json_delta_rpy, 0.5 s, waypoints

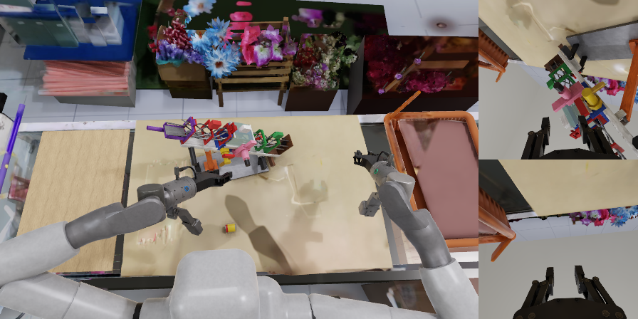R 429 -427 246, 70 -8 -71, 12 99 1, 28. L 369 2 278, 49 -58 -65, 36 81 -46, 39. Camera 41 -40 1125, 40 -1 -92, -3 -100 -1

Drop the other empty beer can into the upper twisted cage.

{"right": {"position": {"x": 0.1, "y": -0.2, "z": -0.2}, "rotation": {"roll": -0.1, "pitch": 0.0, "yaw": 0.0}}, "left": {"position": {"x": -36.8, "y": -42.8, "z": -98.0}, "rotation": {"roll": 19.9, "pitch": -1.0, "yaw": -30.4}}}
